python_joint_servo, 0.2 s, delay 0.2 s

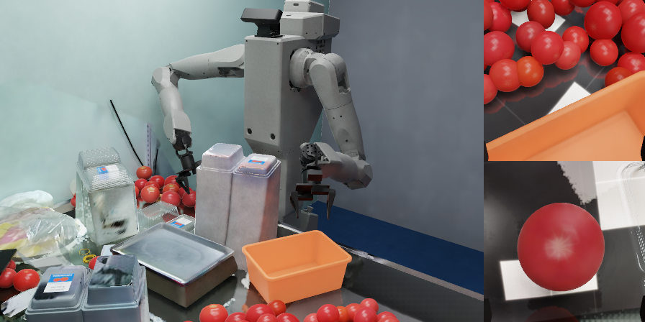R joints -41 -75 86 123 -29 -28 24, 331 -189 107, 9 49 -87, 99 -16 1, 89. L joints -9 19 15 -122 60 54 -59, 501 478 262, 62 46 -64, 60 -80 0, 89. Torso joints -179. Base. Head 0 54. Camera 1647 1143 913, -73 -60 -34, -64 77 0
right.servo_j([-0.724, -1.306, 1.504, 2.146, -0.504, -0.494, 0.412])
right.gripper.move(0.089)
left.servo_j([-0.150, 0.331, 0.266, -2.126, 1.055, 0.948, -1.038])
left.gripper.move(0.089)
torso.move(-0.179)
base.move(0.000, 0.000, 0.000)
head.move(0.000, 0.946)

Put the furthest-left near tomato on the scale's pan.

right.servo_j([-0.692, -1.196, 1.528, 2.066, -0.488, -0.494, 0.365])
right.gripper.move(0.090)
